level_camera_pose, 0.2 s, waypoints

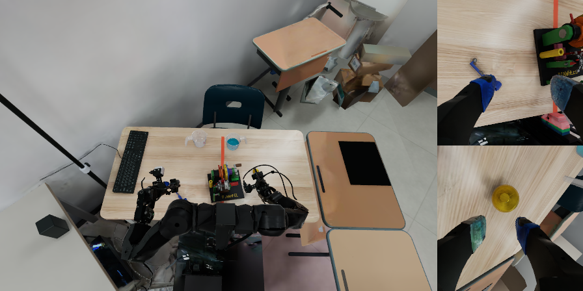R 241 1207 496, -2 71 70, -39 -65 65, 29. L -201 1058 397, 36 75 56, 91 -41 -4, 54. Camera 1268, 2 87 50, 100 -2 0
R560802374498571570461435565029 L450764349536575556591459496054

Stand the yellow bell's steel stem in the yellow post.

R560802374498571570462435565029 L450764349536575556591459496055
